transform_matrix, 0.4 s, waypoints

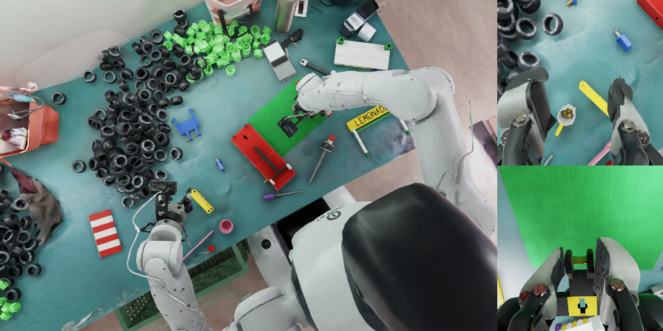R 426 -165 75, -2 1 -100, 97 23 -2, 26. L 366 341 258, 56 -32 -77, -50 -87 0, 49. Camera 296 130 1265, 4 -2 -100, -48 -88 0
right matrix: -0.234 0.972 -0.018 0.426 0.972 0.234 0.011 -0.165 0.015 -0.015 -1.000 0.075; gripper: 0.026
left matrix: 0.662 -0.501 0.558 0.366 -0.384 -0.865 -0.322 0.341 0.644 -0.001 -0.765 0.258; gripper: 0.049

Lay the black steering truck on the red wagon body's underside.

right matrix: 0.185 0.979 0.090 0.444 0.981 -0.189 0.033 -0.107 0.049 0.082 -0.995 0.081; gripper: 0.000
left matrix: 0.662 -0.501 0.558 0.366 -0.384 -0.866 -0.321 0.341 0.644 -0.001 -0.765 0.258; gripper: 0.050
